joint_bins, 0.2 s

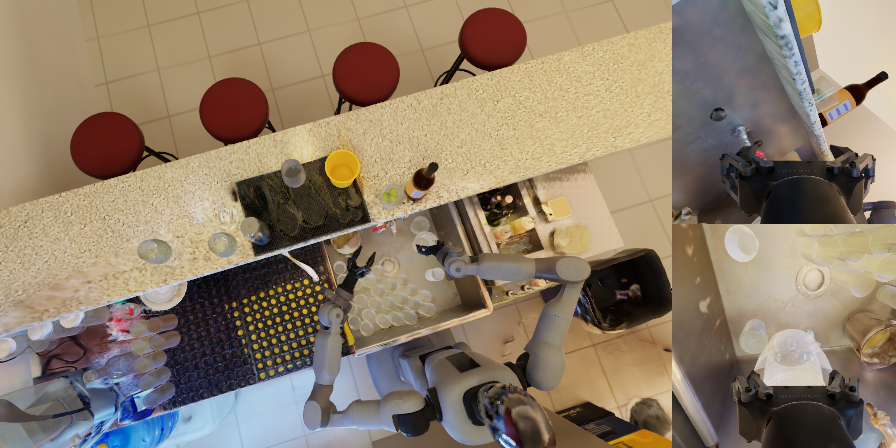R joints 32 54 -83 107 -28 6 -59, 522 -100 358, 42 8 -90, 5 99 10, 79. L joints 65 -29 -17 -105 -115 18 19, 558 171 546, 69 -72 8, -43 -32 84, 101. Camera 449 338 1949, 17 -5 -98, -29 -96 0

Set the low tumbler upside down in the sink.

124 132 125 126 123 125 128 94 127 128 126 130 136 132 130 255
